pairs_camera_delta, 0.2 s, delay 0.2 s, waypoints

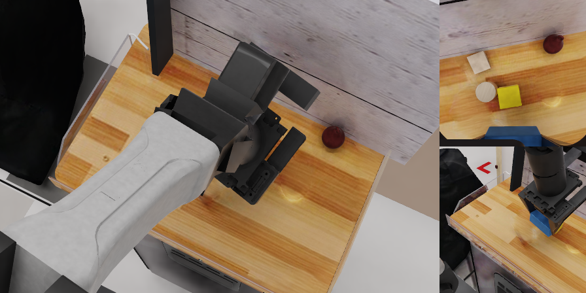R 17 31 771, 26 4 96, 77 60 -23, 61. Camera 791, 0 -35 -94

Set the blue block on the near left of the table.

position x=-2 y=+1 z=+1 rotation rx=-0.1 ry=-0.1 rz=+0.5 grip=-17
